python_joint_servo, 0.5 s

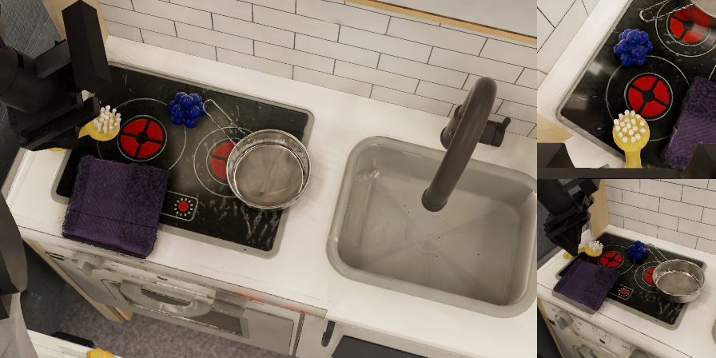R joints 30 126 99 -63 28 89, 385 171 91, 23 -41 -88, -86 -51 1, 41. Camera 84 -164 916, 34 10 -93, 27 -96 0
arm.servo_j([0.518, 2.206, 1.723, -1.094, 0.495, 1.558])
arm.gripper.move(0.041)

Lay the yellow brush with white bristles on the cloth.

arm.servo_j([0.505, 2.210, 1.700, -1.071, 0.496, 1.543])
